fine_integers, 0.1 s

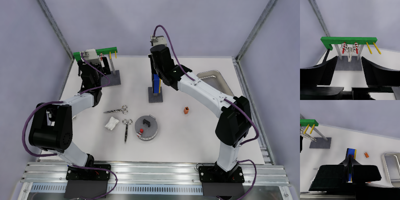R 465 -1 251, 89 20 -41, 23 -97 1, 0. L 496 305 213, 98 21 -6, 21 -98 -1, 82. Camera -110 12 854, 52 2 -85, 2 -100 -1
46525,-79,25054,-25264,-2983,-16386,0,49570,30491,21289,-21707,-2210,-20503,8210

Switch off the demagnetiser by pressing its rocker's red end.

46264,-220,24853,-25269,-2989,-16290,0,48861,30318,21585,-21705,-2264,-20511,8110
